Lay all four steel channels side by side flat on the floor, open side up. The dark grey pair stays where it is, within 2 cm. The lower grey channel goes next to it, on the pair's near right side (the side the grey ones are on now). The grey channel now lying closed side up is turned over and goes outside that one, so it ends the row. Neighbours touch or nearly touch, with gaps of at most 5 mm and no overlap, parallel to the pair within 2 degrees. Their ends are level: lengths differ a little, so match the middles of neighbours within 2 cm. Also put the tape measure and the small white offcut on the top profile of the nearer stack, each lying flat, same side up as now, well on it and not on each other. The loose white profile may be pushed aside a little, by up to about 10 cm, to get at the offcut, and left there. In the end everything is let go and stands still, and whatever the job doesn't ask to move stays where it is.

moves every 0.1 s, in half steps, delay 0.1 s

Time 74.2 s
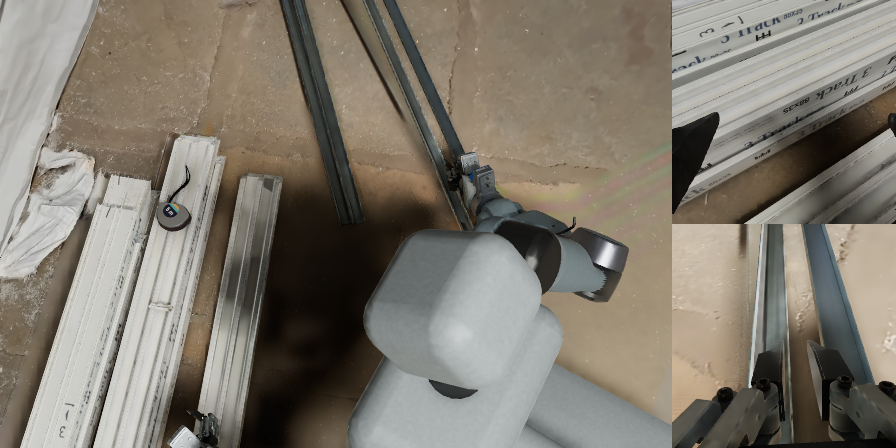C566 R563949502471554579594500535016e610844383 L415905327434556549562504578102e535850231

R489502520
R491500516
R490500514501500502500
R491500516
R493500515
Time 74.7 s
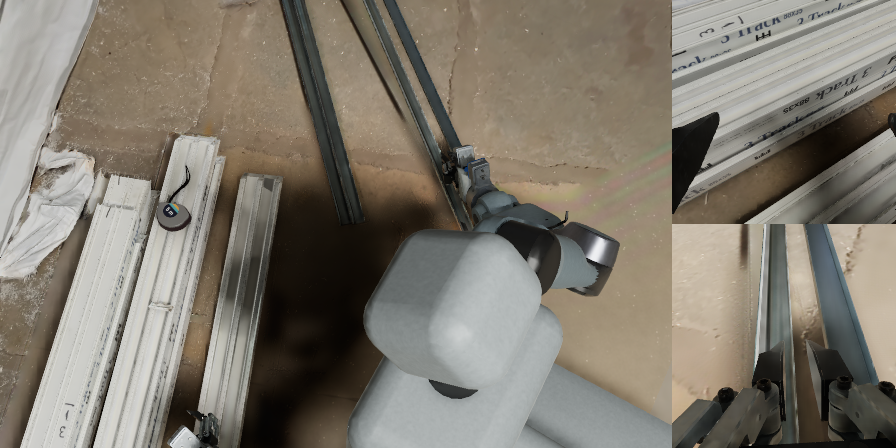C566 R561949507470554579594500535016e607845386 L415905327434556549562504578102e535850231

R493498515
R494498509
R495500503
hold
hold
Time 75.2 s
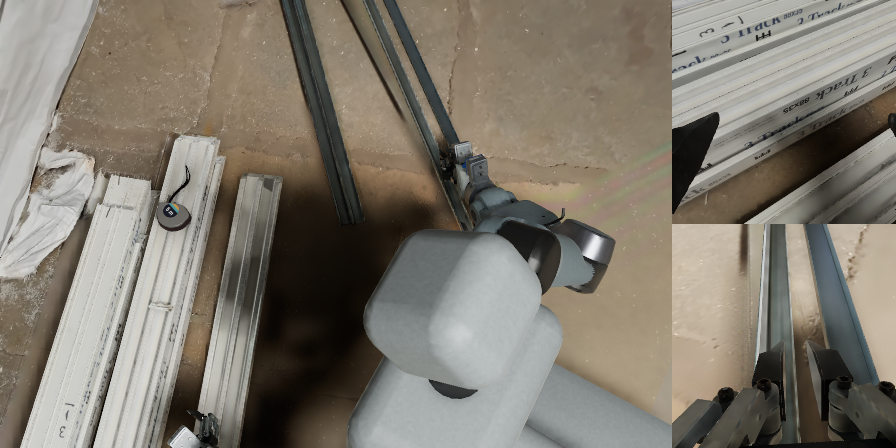C566 R560949509470553579594500535016e605846388 L415905327434556549562504578102e535850231

hold
R497506499
R500512500
R500514500
R501516497
R499516498
R501514497
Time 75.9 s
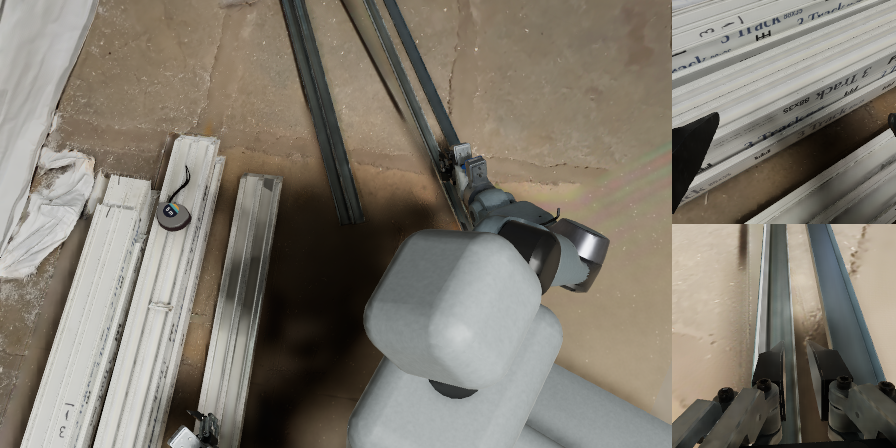C566 R560951509470553579594500535016e603847388 L415905327434556549562504578102e535850231

R501514497
R501516497
R499514498
R499510498
R499506498
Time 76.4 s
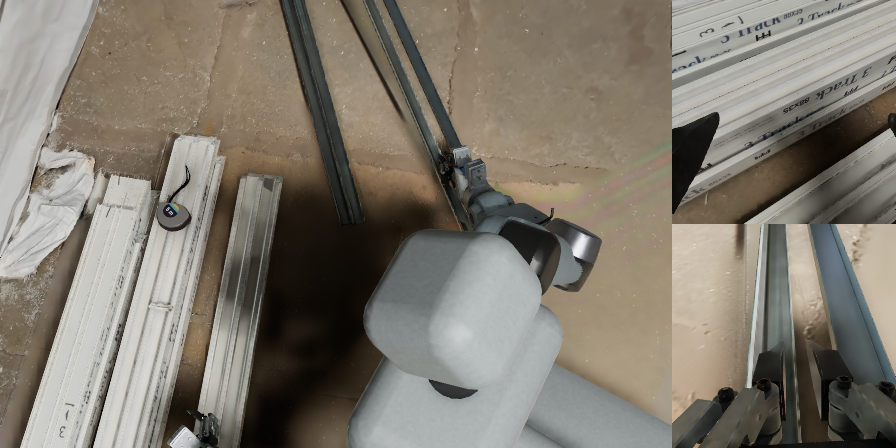C566 R560954509470553579594500535016e600848389 L415905327434556549562504578102e535850231

R499506498
R499506498
R498506497
R498506497
R499508496
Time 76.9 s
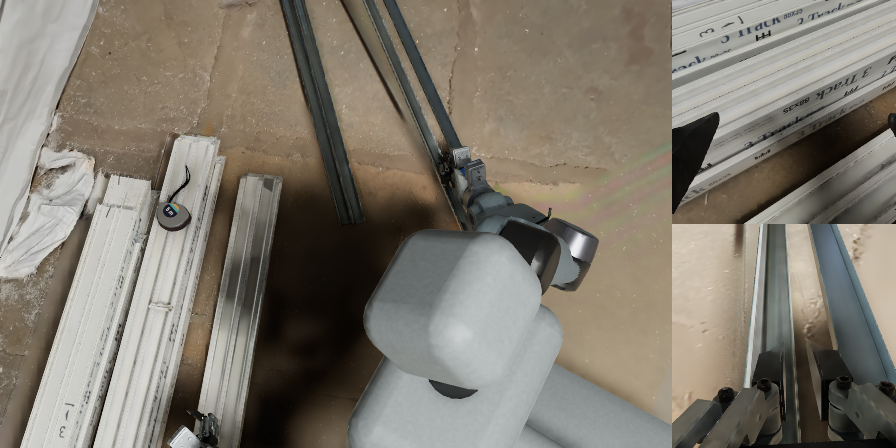C566 R560955509470553579594500535016e599849390 L415905327434556549562504578102e535850231

R499510496
R501512494
R500500500500500500500
R500500500
hold
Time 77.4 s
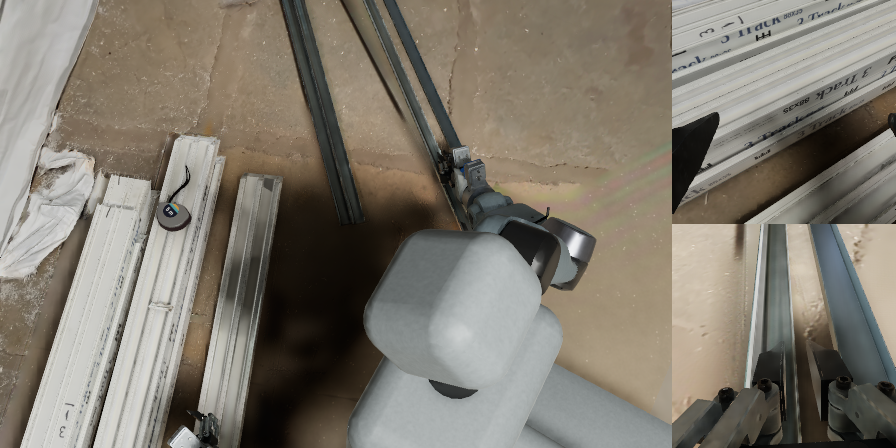C566 R559955510470552580594500535015e598849390 L415905327434556549562504578102e535850231

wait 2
R502500499
R502500499500500500484
R502500499500500500484
R502500499500500500492
hold
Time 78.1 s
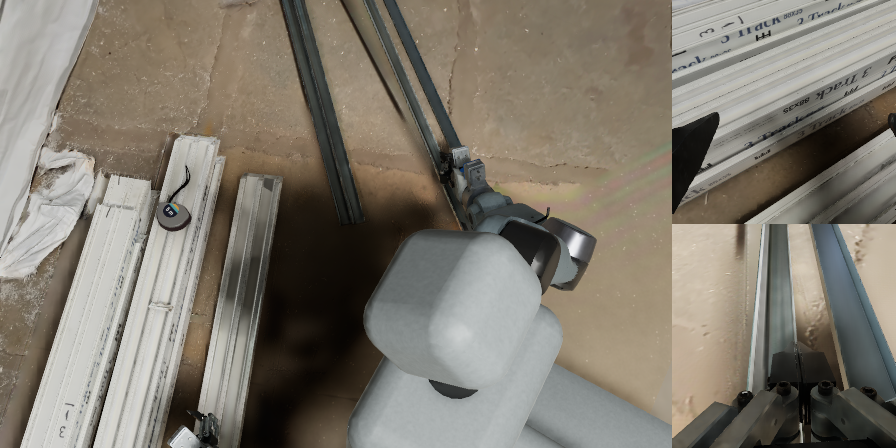C566 R559955510470552580594500535002e599849390 L415905327434556549562504578102e535850231

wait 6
R497488499
R497478499
R479470498
R463468496501496502498
R440476491501492502498
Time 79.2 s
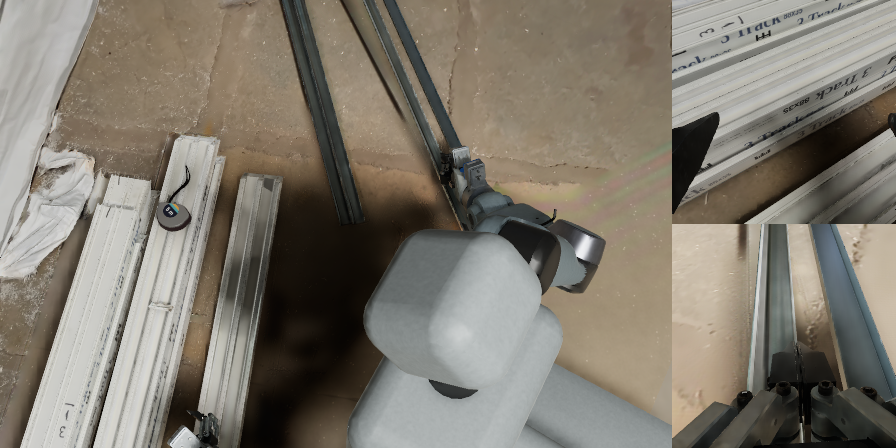C566 R559953508471554579594500535002e602848388 L415905327434556549562504578102e535850231

R425484486504490502498
R413488490502492503498
R409490495
R436488503
R435488508502500503497
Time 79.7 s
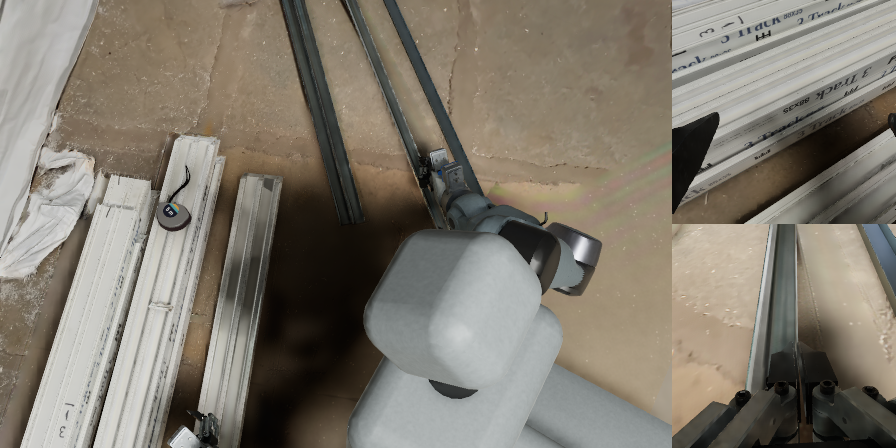C566 R544952505468554578592500539003e600849387 L415905327434556549562504578102e535850231

R428492516
R436490513
R440490519
R436492527
R443490523
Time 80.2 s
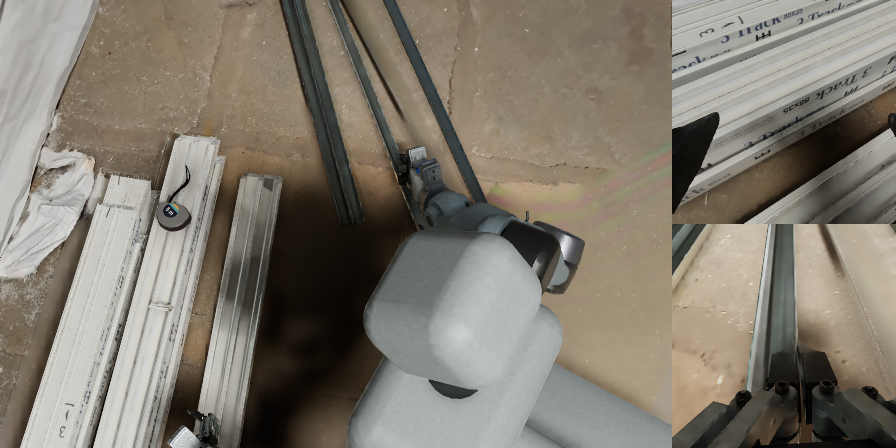C566 R532952507468554578593500538003e593852390 L415905327434556549562504578102e535850231

R443490527504500502497
R439494535
R446490528
R452490529501502502497
R455496529
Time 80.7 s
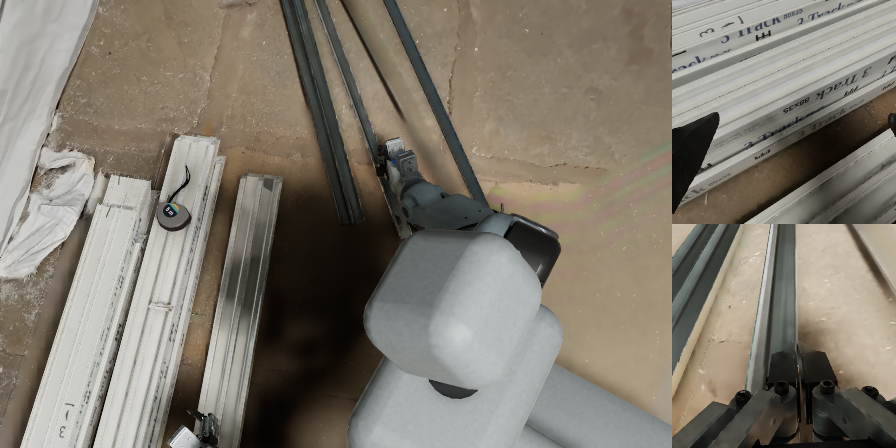C566 R520952513469553579593499537003e582854394 L415905327434556549562504578102e535850231

R447492532502502503497
R466492521
R471494518501502502497
R471496518
R468496520
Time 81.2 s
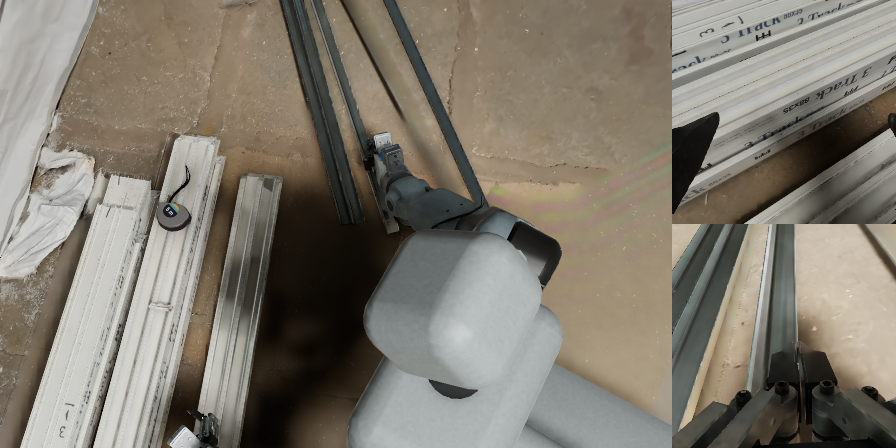C566 R513953518471554579594500535003e573854398 L415905327434556549562504578102e535850231

R474496515
R476494514
R475494513502500503497
R473494514
R475494513503500501497
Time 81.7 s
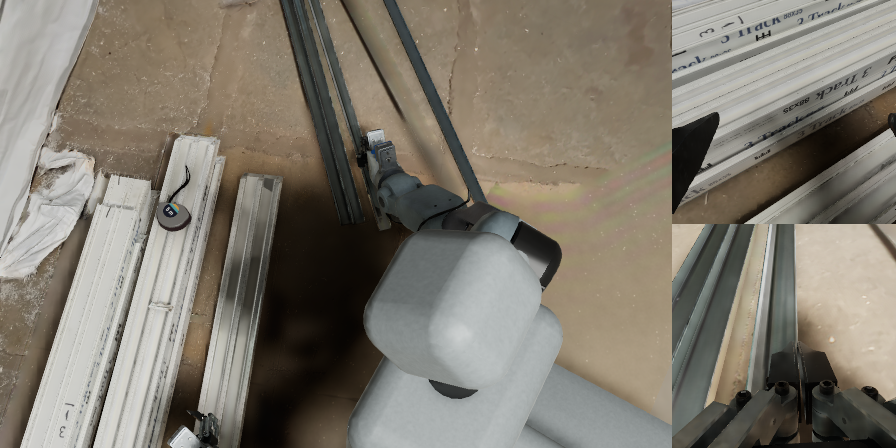C566 R510954520472554579594500534003e566854400 L415905327434556549562504578102e535850231

R479492512
R483490507
R487490506
R487490506
R487490506
R487490506
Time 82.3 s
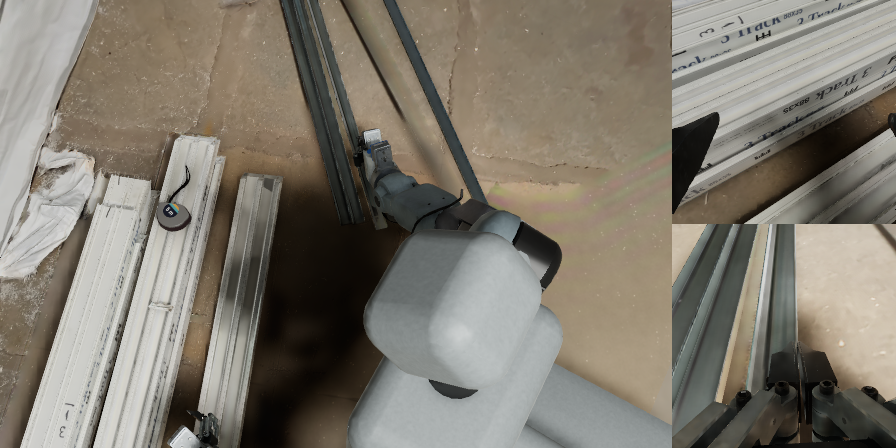C566 R509954521472554580594499533003e563854402 L415905327434556549562504578102e535850231

R489490505
R491492504
R492494503
R494496502
hold
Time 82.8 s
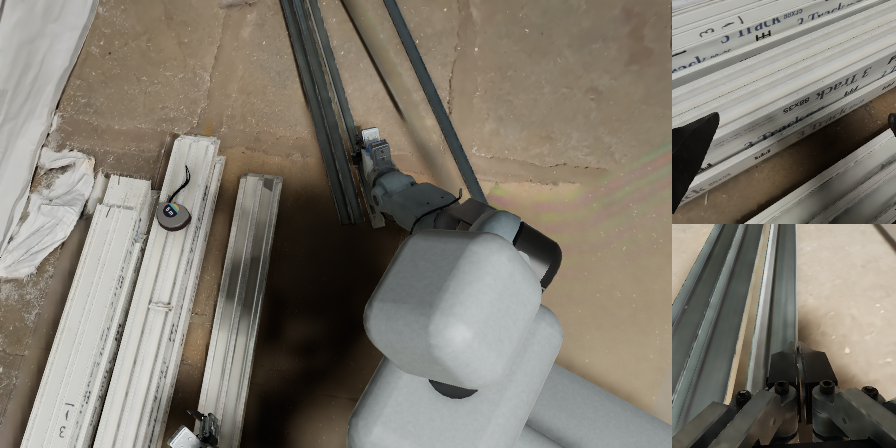C566 R507953521472553580594500534003e562853402 L415905327434556549562504578102e535850231

hold
hold
R496500501500502500497
R493502500500504500497
R493504500500506500497
R496508501
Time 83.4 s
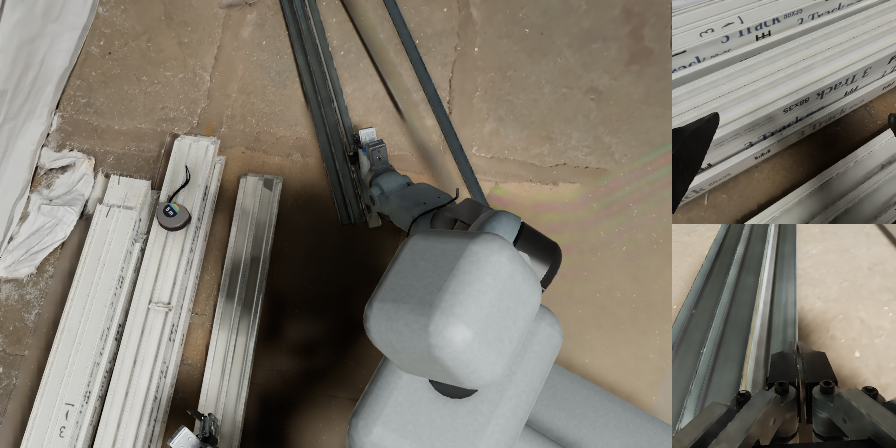C566 R505953522472553580595500533003e561853402 L415905327434556549562504578102e535850231

R498508501500506500497
R499510498
R501508497497504499514
R501506497497502499514
R502504496497500499511
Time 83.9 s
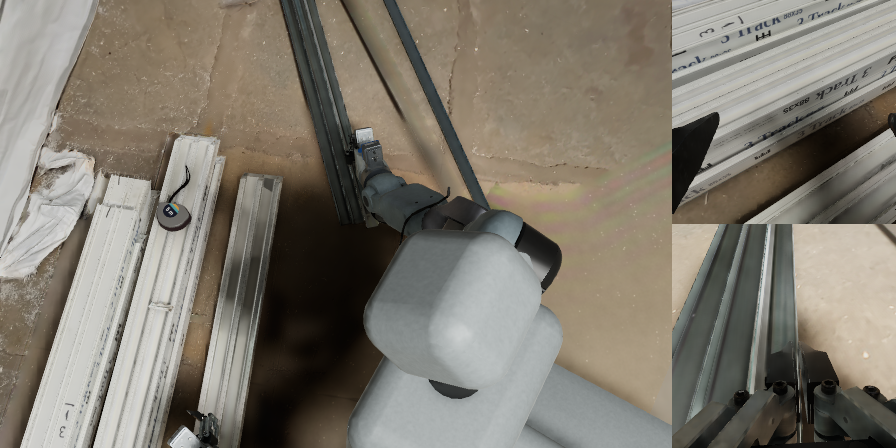C566 R504953523474552582595500530008e557853403 L415905327434556549562504578102e535850231

R510512493
R516516491
R520516494
R514510495
R514510495
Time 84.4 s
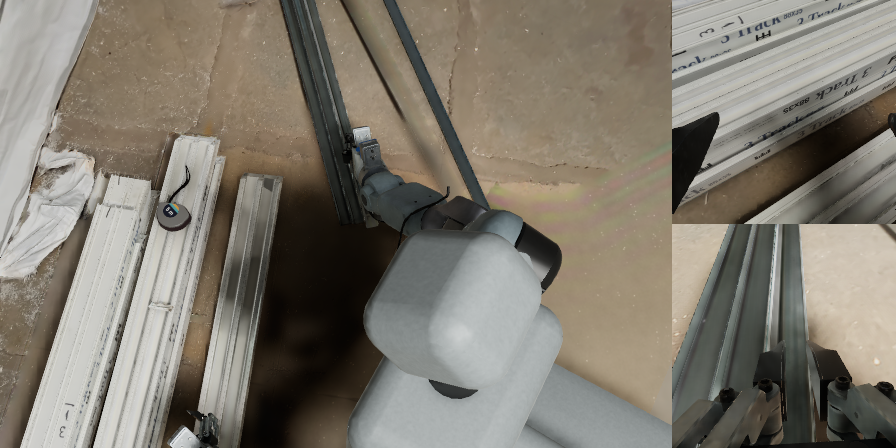C566 R502953523473552581595501531015e557853402 L415905327434556549562504578102e535850231

R512510496
R512510496
R509508496
R509508496
R509508496
R509508496
R509508496
R528492491
R544474486
R552472488
R552476491504498502500
